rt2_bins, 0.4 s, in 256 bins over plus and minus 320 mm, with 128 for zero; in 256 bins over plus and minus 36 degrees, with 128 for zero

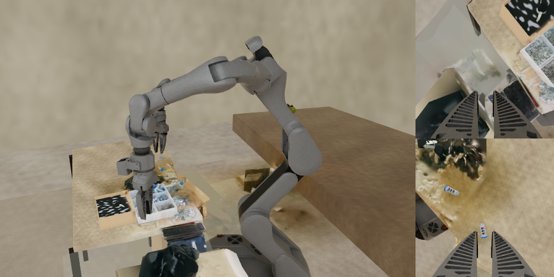R 505 -323 60, 4 8 -100, 87 -49 -1, 30. L 446 494 146, 0 0 -100, -31 -95 0, 32. Base. Camera 221 1646 855, 0 -94 -34, -100 0 0

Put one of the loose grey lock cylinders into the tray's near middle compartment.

0 125 131 125 118 135 155 191 128 128 128 128 128 128 186 128 128 128
